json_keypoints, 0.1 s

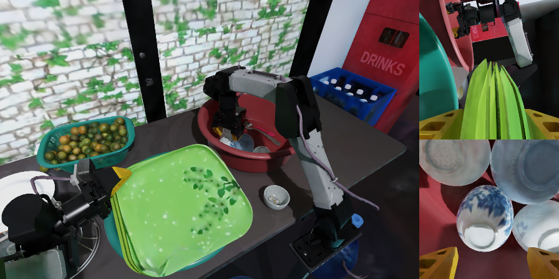R 445 -253 94, 2 -8 -100, -88 -47 2, 56. L 283 128 238, 21 -98 5, -17 2 99, 47. Camera -87 117 651, 65 -36 -67, -48 -88 0
{"right": {"points": [443.2, -243.0, 213.5, 478.9, -234.7, 93.1, 411.7, -270.3, 94.7]}, "left": {"points": [257.1, 245.5, 230.9, 277.2, 129.1, 270.3, 288.6, 127.9, 204.8]}}

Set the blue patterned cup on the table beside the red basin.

{"right": {"points": [452.0, -239.3, 221.3, 490.1, -232.6, 101.5, 422.1, -267.2, 102.3]}, "left": {"points": [257.1, 245.5, 230.6, 281.0, 128.7, 248.1, 284.8, 128.3, 226.4]}}
